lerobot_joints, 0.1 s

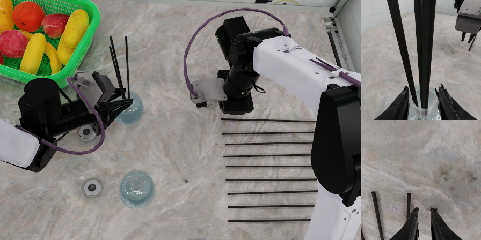R joints 19 118 86 -55 0 -77, 381 -188 36, 7 1 -100, 99 8 7, 13. L joints -21 116 37 64 38 8, 378 54 75, 51 -84 -21, -85 -52 1, 29. Camera 4 -5 708, 45 -9 -89, -3 -100 9
{"right_j1.pos": 19.2, "right_j2.pos": 117.6, "right_j3.pos": 86.3, "right_j4.pos": -55.1, "right_j5.pos": 0.3, "right_j6.pos": -77.4, "right_grip.pos": 14, "left_j1.pos": -21.3, "left_j2.pos": 116.2, "left_j3.pos": 37.0, "left_j4.pos": 63.9, "left_j5.pos": 37.6, "left_j6.pos": 8.4, "left_grip.pos": 31}

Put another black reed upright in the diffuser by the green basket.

{"right_j1.pos": 19.2, "right_j2.pos": 117.4, "right_j3.pos": 85.9, "right_j4.pos": -57.0, "right_j5.pos": 0.2, "right_j6.pos": -76.3, "right_grip.pos": 14, "left_j1.pos": -21.3, "left_j2.pos": 116.2, "left_j3.pos": 37.0, "left_j4.pos": 63.9, "left_j5.pos": 37.6, "left_j6.pos": 8.4, "left_grip.pos": 20}
